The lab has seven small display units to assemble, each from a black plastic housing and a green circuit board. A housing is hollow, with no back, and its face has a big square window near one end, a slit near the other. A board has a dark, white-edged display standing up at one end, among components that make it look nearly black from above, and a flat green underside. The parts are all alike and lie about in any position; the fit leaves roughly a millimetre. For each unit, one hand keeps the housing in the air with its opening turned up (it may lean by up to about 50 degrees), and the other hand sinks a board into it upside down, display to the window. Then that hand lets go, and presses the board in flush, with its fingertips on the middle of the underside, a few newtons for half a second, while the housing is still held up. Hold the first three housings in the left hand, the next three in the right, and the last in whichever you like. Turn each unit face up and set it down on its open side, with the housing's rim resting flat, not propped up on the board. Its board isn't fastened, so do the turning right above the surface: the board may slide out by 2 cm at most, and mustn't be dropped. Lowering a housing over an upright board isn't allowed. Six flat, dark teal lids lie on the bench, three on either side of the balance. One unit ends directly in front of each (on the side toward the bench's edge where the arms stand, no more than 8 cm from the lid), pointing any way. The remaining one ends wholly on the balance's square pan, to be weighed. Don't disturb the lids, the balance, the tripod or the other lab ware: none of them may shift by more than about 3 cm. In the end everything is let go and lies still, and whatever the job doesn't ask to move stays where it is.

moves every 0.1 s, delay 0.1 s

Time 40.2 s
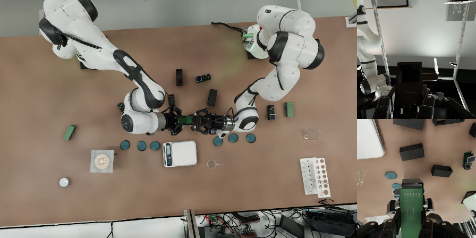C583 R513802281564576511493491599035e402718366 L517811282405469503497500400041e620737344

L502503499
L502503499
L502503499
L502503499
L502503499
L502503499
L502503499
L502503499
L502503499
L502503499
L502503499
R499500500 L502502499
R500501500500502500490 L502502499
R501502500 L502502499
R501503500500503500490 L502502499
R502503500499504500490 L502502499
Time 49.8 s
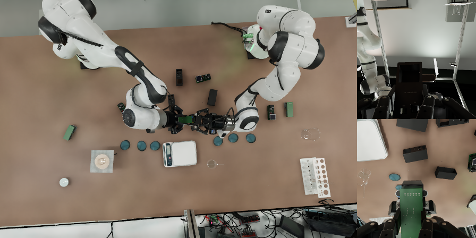C583 R513803281562578506497495600035e401717367 L517812282405470503497500400041e621737344

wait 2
R501502499
R502502499499500501490
R502502499499501502490
R502502500498502503490
R502502500497502503490
R502501500496503504490
R501501500496503504490
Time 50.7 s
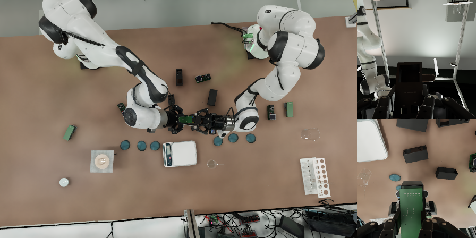C583 R514804281562579505498496600035e402717368 L517812282405470503497500400041e621737344

R500500500497503504490
R499500500497503503490
R499499500497503503490
R499499500496503503490
R499499500496504503490
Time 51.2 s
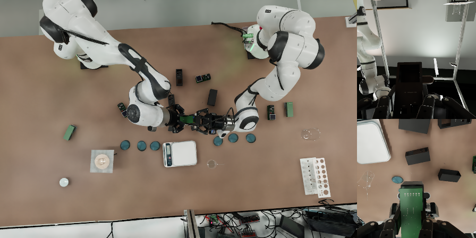C583 R515805281559581501500498600035e403717368 L517812282405470503497500400041e621737344

R499499501497503502490
R499499500497502501490
R498499500 L501502500
R498500500 L501502500
R498500500 L501502500
